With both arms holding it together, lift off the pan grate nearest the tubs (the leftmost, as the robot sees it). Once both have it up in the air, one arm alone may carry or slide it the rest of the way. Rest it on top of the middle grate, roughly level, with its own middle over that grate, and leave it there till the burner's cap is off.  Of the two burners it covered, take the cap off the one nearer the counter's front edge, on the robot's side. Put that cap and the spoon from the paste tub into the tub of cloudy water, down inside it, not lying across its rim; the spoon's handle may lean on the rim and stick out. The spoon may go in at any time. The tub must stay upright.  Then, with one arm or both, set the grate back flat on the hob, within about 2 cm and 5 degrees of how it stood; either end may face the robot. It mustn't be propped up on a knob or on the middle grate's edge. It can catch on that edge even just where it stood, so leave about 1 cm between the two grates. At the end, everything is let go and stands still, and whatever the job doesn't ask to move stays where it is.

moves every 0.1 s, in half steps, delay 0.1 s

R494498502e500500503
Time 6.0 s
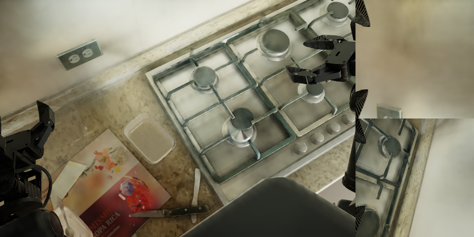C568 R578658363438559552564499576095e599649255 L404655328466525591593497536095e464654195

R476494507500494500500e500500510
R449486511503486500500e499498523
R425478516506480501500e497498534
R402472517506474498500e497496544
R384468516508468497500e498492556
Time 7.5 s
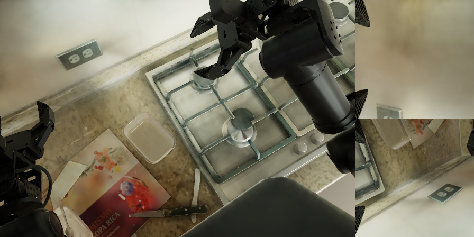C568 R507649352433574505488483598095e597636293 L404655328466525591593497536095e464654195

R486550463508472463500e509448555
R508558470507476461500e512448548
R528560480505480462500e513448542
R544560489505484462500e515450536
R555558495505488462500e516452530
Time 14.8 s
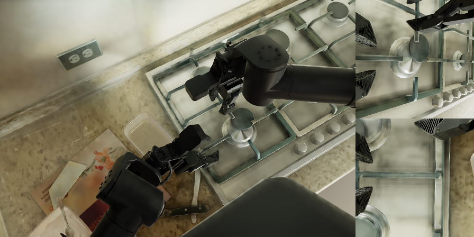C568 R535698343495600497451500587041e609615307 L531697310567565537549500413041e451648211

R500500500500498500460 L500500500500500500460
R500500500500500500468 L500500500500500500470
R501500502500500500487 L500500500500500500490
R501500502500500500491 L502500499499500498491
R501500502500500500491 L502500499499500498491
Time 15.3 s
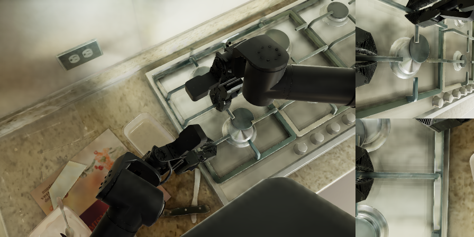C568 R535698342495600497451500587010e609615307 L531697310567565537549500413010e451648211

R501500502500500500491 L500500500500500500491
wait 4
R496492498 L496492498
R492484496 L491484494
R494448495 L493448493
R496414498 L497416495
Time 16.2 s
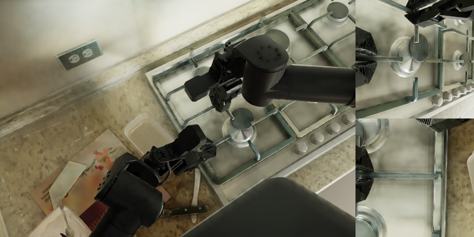C568 R534696341496600495451502587010e609614308 L531695308567565537548499413010e450648211

R507388493 L510394490
R519382482 L521388478
R514424488 L517430486
R502468503 L504474499
R499492506 L500496503
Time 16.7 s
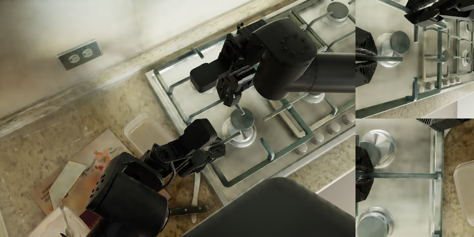C568 R537676337496600496451502587010e614606309 L534675304567565537549500413010e449647215

R498492504 L500496503
R498492504 L500496503
R498492504 L500496503
R498494504
R498496504
R500496503
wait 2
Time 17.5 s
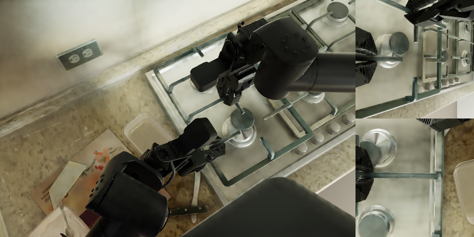C568 R537676337495600496451501587010e614606309 L534674305567565537549500413010e449647215

L499502498500500500540
L499502498500500500540
L499502498500500500535
L500500500500500500516
L500500500500500500505
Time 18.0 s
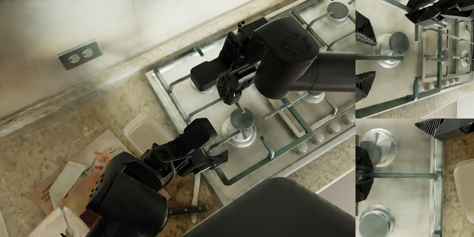C568 R537675337495600497451501587010e614606309 L534674305567564537549500413047e449646215

hold
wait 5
L496474498
L492448496
L490430500
L489430498
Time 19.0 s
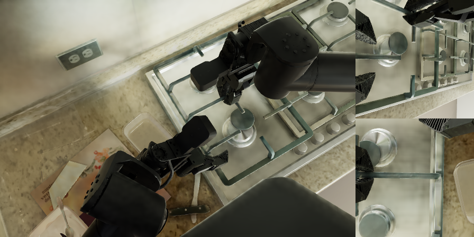C568 R537675337495600497451501587010e614606309 L532668303567565537549499413049e449646217

L494458499
L500482503
hold
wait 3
R501502504e498500501
R506504515e502500499
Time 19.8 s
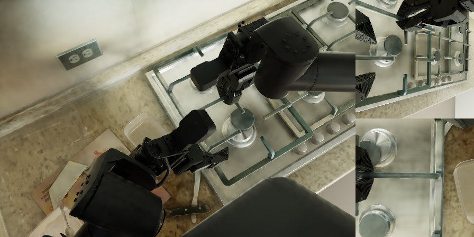C568 R537676337495600496450501587010e614606309 L531661303567564537549500413049e448644220

R517508535503502498491e505500497
R530510553e508500494
R542512566502502496491e511500492
R554514577e513498491
R566516580502502496491e516498488
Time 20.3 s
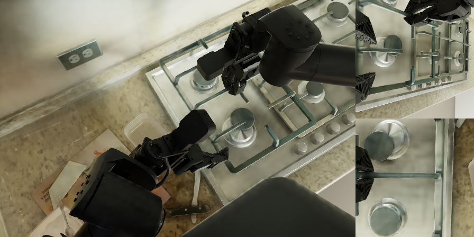C568 R543678348497600497450501586010e616606308 L531661303567564537549500413049e448644220

R580516583e518496487
R592516582e520496486
R602514579500506497491e518494487
R611512571499506496491e518494487
R615510563e518492487
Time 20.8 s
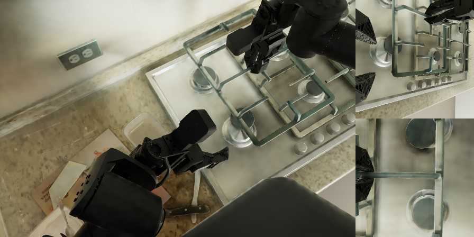C568 R563682367499600498449501586010e620605305 L531661303567564537549500413049e448644220

R618506554498504501491e520492486
R619504544e520490486
R615502534e518490487
R605498524500504503491e515490490
R595496516e515490490
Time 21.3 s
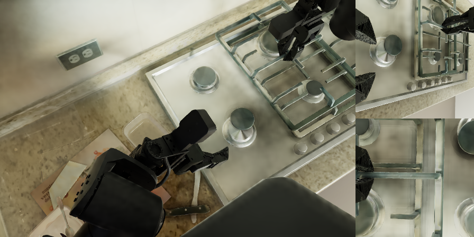C568 R590683378498600497449502586010e624603302 L531661303567564537549500413049e448644220

R584494512500504503491e511490492
R568496506e510492493
R549494504500504503491e508494494
R530496504e507496495
R514496502e505496497
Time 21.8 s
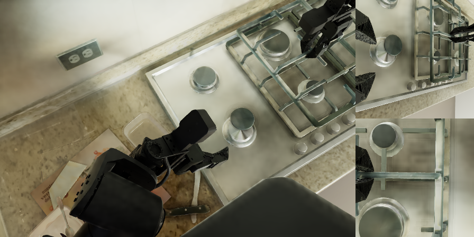C568 R606683380496600496450501587010e626602301 L531661303567564537549500413049e448644220

R504496502
R504496502
R502496503
R502496503
R502496503
R501496502
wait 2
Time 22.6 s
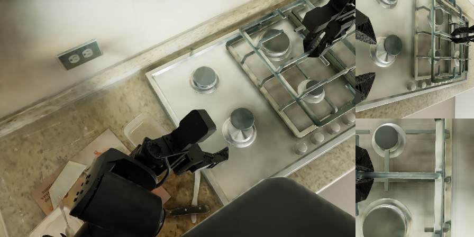C568 R608682380496600496451501587010e627601301 L531661303567564537549500413049e448644220

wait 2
R498506501
R496512505
R496514505
R495514503
R495512503
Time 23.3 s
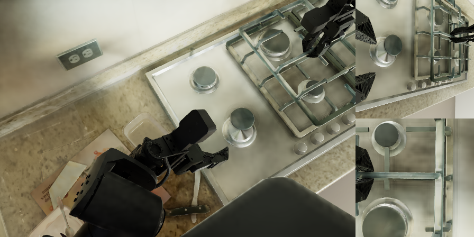C568 R607683381496600497451501587010e625602301 L531661303567564537549500413049e448644220

R495512503
R495512503
R497512502
R497512502
R497512502
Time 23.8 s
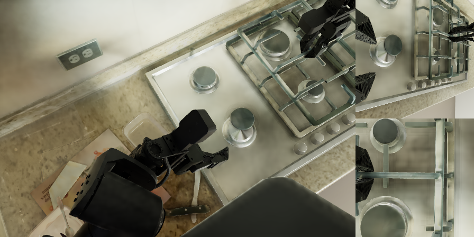C568 R607686382496600497451501587010e624604302 L531661303567564537549500413049e448644220

R497508502
R496508501
R497510500
R499514498
R500514497
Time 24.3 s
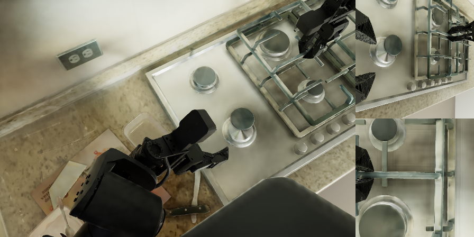C568 R607688383496600497451501587010e622605303 L531661303567564537549500413049e448644220

R499510496
R499506496
R499506496
R499506496
R499506496
R498504497
hold
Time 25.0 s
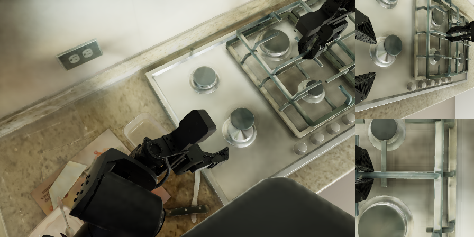C568 R607688383496600497451501587010e622605303 L531661303567564537549500413049e448644220

hold
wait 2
R500500500500500500540
R500500500500500500540
R502502499500500500540
R502502499500500500540
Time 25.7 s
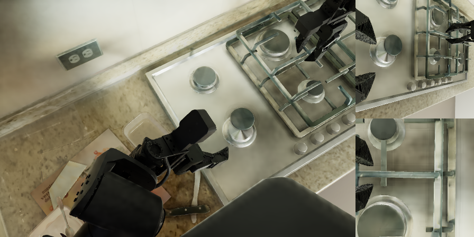C568 R606688383496600497451501587038e622605303 L531661303567564537549500413049e448644220

R502502499500500500540
R502502499500500500535
R502502499500500500522
R500500500500500500510
hold
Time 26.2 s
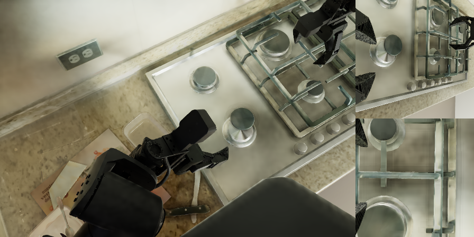C568 R606689382496600497451501587090e622605303 L531661303567564537549500413049e448644220

hold
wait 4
R495470493
R492438489
R487430475
R481438459
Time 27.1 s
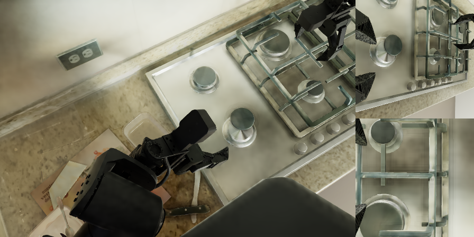C568 R604681381494600497452500588090e626601301 L531661303567564537549500413049e448644220

R475446444
R475450440
R491474460499496496500
R511498480497496492500
R509508491
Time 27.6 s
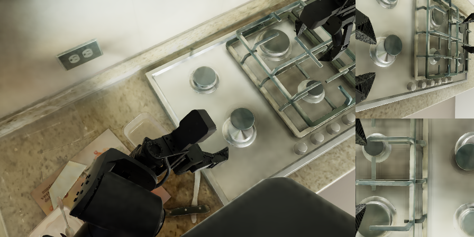C568 R598668371495600497451500587090e635584296 L531661303567564537549500413049e448644220

R499504498e500496500
Re500492500
hold
hold
R500504497
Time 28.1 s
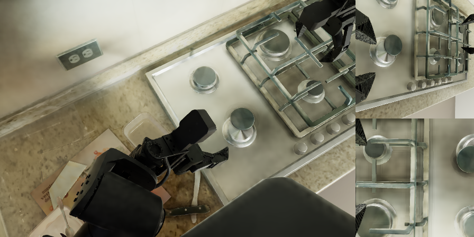C568 R599669371495600497451500587090e635584296 L531661303567564537549500413049e448644220

hold
hold
hold
hold
L500500503500498497500e503504493
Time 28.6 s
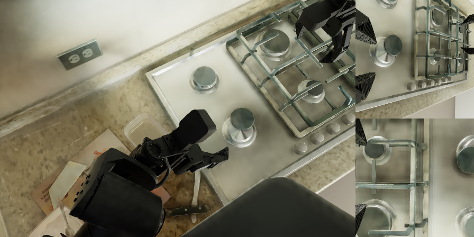C568 R599669371496600496451501587090e635584296 L531661303567564537549500413049e448645220

L494496512503490493500e509510481
L482492523505482489500e517520461
L467488530508472484500e525526441
L445492536511462480500e531530422
L420502532508454480500e537530403
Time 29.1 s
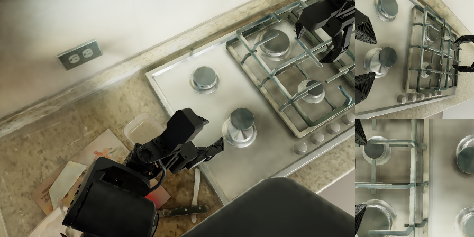C568 R599669371496600496451501587090e635584296 L526659309565556551562500421049e452648211

L389516527506446484500e544526393
L362528512504438488500e548518381
L332546491501432492500e550506369
L314560462498432497500e551492364
L301572430493432505500e551478364
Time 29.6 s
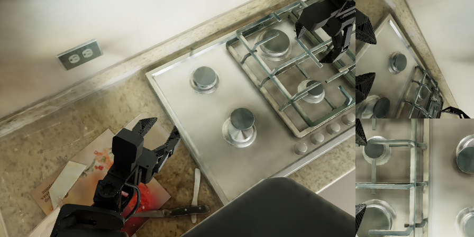C568 R599669371496600496451501587090e635584296 L492663314534546582593497464049e463652184

L300572401490434510500e549464368
L308566376487438516500e546454375
L323552363487444519500e541446388
L345538360486452522500e535440400
L370526367486460522500e527442417
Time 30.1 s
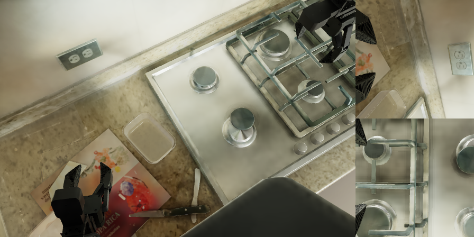C568 R599669371496600496451501587090e635584296 L443677288480553583598509518049e474643155

L399514385487468519500e522448433
L429504413490478514500e515458452
L460498447494488509500e509472471
L484500477498496504500e502488486
L497498495
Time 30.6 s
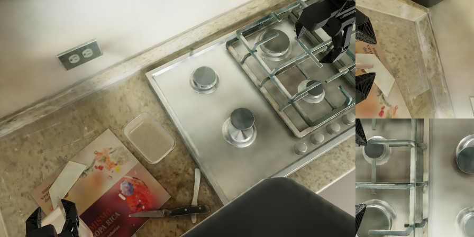C568 R599669371496600496451501587090e635584296 L424679267456555572590523537049e478633142

hold
hold
hold
R494504499e502494499
R479516491501504502500e500498500
R456526482502506506500e500510497
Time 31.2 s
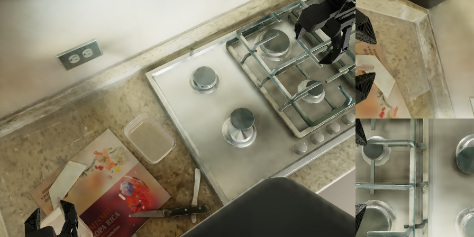C568 R598670371495600497452501588090e635584297 L423679267456554572590523537049e478633142

R435542467497508507500e497522500
R421558450496510508500e494530502
R402556444497508510500e492534503
R398554432496510508500e491536504
R395554420496510508500e487538506
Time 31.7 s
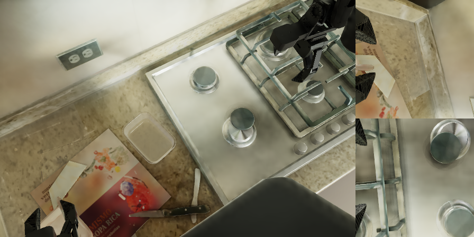C568 R578683359489599497463499593090e634590297 L423679267456554572590523537049e478633142

R400544417497506507500e486536505
R411536411497506502500e485536506
R422528413497504502500e483532507
R429518420498502504500e485528506
R447512432e486522505
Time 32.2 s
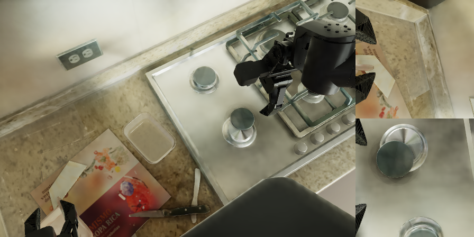C568 R560692341487599496469500595090e631597298 L423679267456554572590523537049e478633142

R462506446498500501500e489518505
R477502467e491512504
R487500485e495506503
R494500495
hold
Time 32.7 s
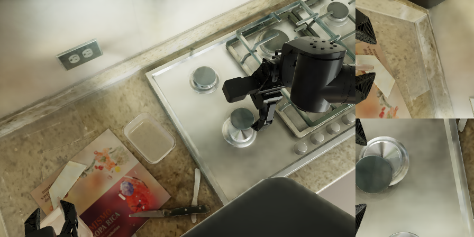C568 R554693332486599496470500595090e629600299 L423679267456554572590523537049e478633142

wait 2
R497508500
R499514498
R500518500
R503518500
R502516499
